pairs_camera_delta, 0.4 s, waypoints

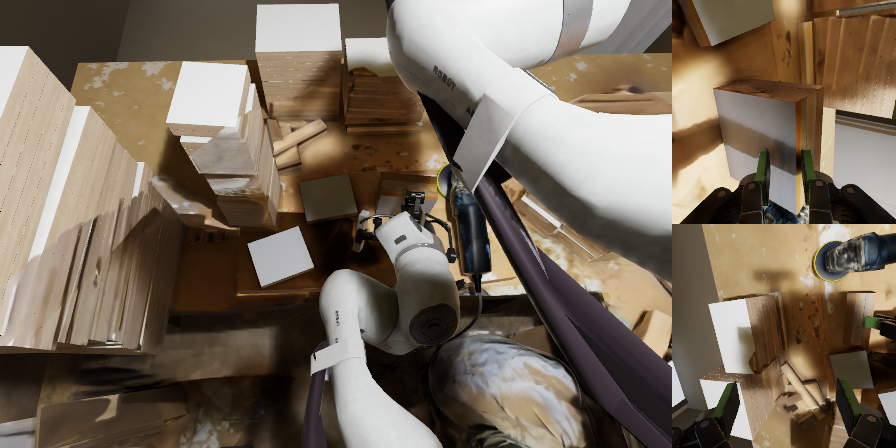R 164 -252 574, 9 4 100, -6 100 -3, 88. L 152 -47 809, 4 -55 83, 7 -83 -55, 31. Camera 822, 2 -38 -92

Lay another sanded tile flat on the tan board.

L: position x=+0 y=+34 z=-4 rotation rx=-0.5 ry=+0.3 rz=+0.2 grip=-1
